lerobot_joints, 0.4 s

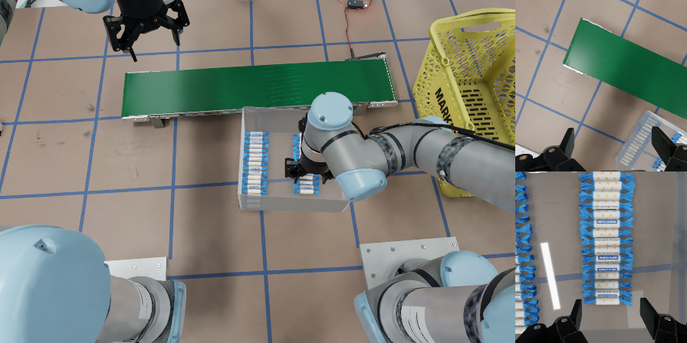R joints 109 -93 137 -133 -90 25, 286 -129 57, -3 1 -100, -10 -99 0, 70. L joints -96 -90 -89 -91 93 -32, 477 199 342, -1 5 -100, 43 -90 -5, 89. Camera -38 20 897, 39 -2 -92, -6 -100 -1
{"right_j1.pos": 108.9, "right_j2.pos": -93.3, "right_j3.pos": 137.5, "right_j4.pos": -133.0, "right_j5.pos": -90.0, "right_j6.pos": 24.9, "right_grip.pos": 78, "left_j1.pos": -96.0, "left_j2.pos": -89.8, "left_j3.pos": -88.7, "left_j4.pos": -91.2, "left_j5.pos": 93.0, "left_j6.pos": -32.0, "left_grip.pos": 100}

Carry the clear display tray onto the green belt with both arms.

{"right_j1.pos": 103.7, "right_j2.pos": -103.4, "right_j3.pos": 126.8, "right_j4.pos": -113.8, "right_j5.pos": -90.5, "right_j6.pos": 19.7, "right_grip.pos": 78, "left_j1.pos": -96.0, "left_j2.pos": -89.8, "left_j3.pos": -88.7, "left_j4.pos": -91.2, "left_j5.pos": 93.0, "left_j6.pos": -32.0, "left_grip.pos": 100}
